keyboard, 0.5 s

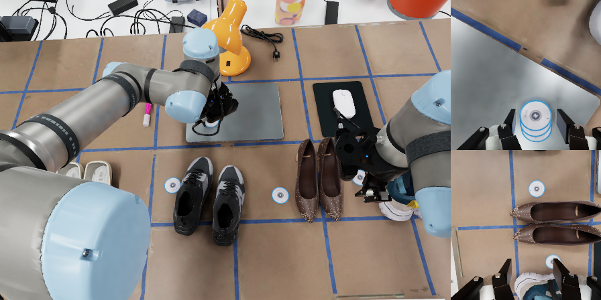R 267 614 201, 0 100 0, 1 0 100, 57. L -71 772 461, 0 100 -1, -87 0 -50, 57. Camera 815, -4 91 42, 100 4 0

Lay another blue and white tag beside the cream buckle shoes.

R> x1 L> f6 s1
